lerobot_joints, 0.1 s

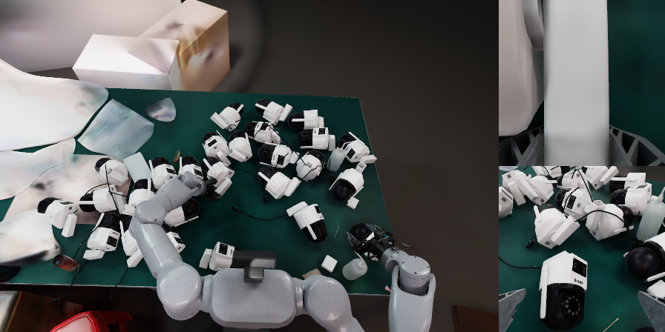R joints 15 56 -9 -127 55 31 51, 256 -396 322, 76 33 -56, 40 -92 0, 82. L joints 14 -53 29 -58 -78 16 -31, 526 170 22, 25 -49 -84, -77 -63 13, 36. Camera -112 27 1341, 53 -1 -85, 3 -100 3
{"right_j1.pos": 14.7, "right_j2.pos": 56.1, "right_j3.pos": -8.7, "right_j4.pos": -127.5, "right_j5.pos": 54.7, "right_j6.pos": 31.3, "right_j7.pos": 50.6, "right_grip.pos": 99, "left_j1.pos": 13.7, "left_j2.pos": -52.7, "left_j3.pos": 29.0, "left_j4.pos": -57.7, "left_j5.pos": -77.9, "left_j6.pos": 16.0, "left_j7.pos": -31.2, "left_grip.pos": 43}

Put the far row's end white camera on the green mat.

{"right_j1.pos": 14.7, "right_j2.pos": 56.1, "right_j3.pos": -8.7, "right_j4.pos": -127.5, "right_j5.pos": 54.7, "right_j6.pos": 31.3, "right_j7.pos": 50.6, "right_grip.pos": 99, "left_j1.pos": 13.7, "left_j2.pos": -52.3, "left_j3.pos": 28.8, "left_j4.pos": -58.2, "left_j5.pos": -78.1, "left_j6.pos": 16.1, "left_j7.pos": -30.7, "left_grip.pos": 0}
